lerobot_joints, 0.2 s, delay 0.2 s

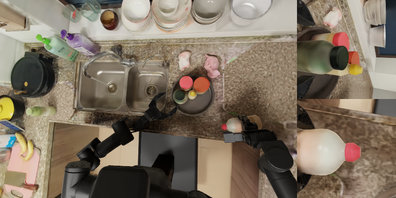R joints 94 -69 -64 -126 16 8 55, 257 -458 52, 11 0 -99, 97 20 11, 78. L joints 1 29 -45 -127 18 32 6, 371 -89 104, 64 -69 -33, -73 -68 -1, 96. Camera 319 -170 1019, 5 24 -97, 7 -97 -23
{"right_j1.pos": 94.2, "right_j2.pos": -69.2, "right_j3.pos": -63.7, "right_j4.pos": -126.3, "right_j5.pos": 15.5, "right_j6.pos": 8.3, "right_j7.pos": 54.6, "right_grip.pos": 72, "left_j1.pos": 0.6, "left_j2.pos": 29.3, "left_j3.pos": -45.4, "left_j4.pos": -127.3, "left_j5.pos": 17.9, "left_j6.pos": 31.8, "left_j7.pos": 6.4, "left_grip.pos": 89}

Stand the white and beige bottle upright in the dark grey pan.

{"right_j1.pos": 88.0, "right_j2.pos": -57.1, "right_j3.pos": -64.0, "right_j4.pos": -127.6, "right_j5.pos": -0.9, "right_j6.pos": 4.2, "right_j7.pos": 48.3, "right_grip.pos": 34, "left_j1.pos": 23.9, "left_j2.pos": 39.0, "left_j3.pos": -33.8, "left_j4.pos": -139.8, "left_j5.pos": 15.3, "left_j6.pos": 22.4, "left_j7.pos": 19.7, "left_grip.pos": 69}
